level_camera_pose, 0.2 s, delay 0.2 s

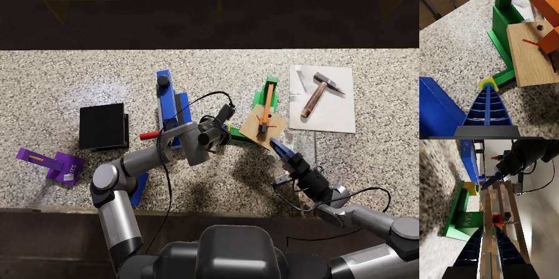R 189 976 278, -66 -1 75, 2 -100 1, 26. L 12 993 342, 35 82 45, 79 0 -61, 0. Camera 1083, -4 96 28, 100 4 0
R547744320434499575502400501026 L503748336535582545579500439000

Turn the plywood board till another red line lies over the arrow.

R550744322422500563500400500027
